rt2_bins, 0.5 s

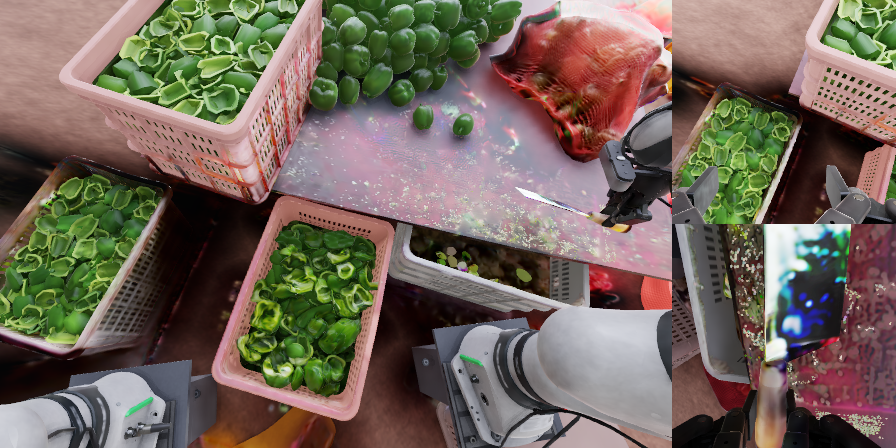R 274 -727 109, -27 -8 -96, 89 -41 -21, 28. L 346 442 399, 48 1 -88, 1 -100 -1, 89. Camera 87 -8 702, 36 -10 -93, -12 -99 6

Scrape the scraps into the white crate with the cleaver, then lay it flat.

0 136 126 125 126 123 127 255 128 128 128 128 128 128 0
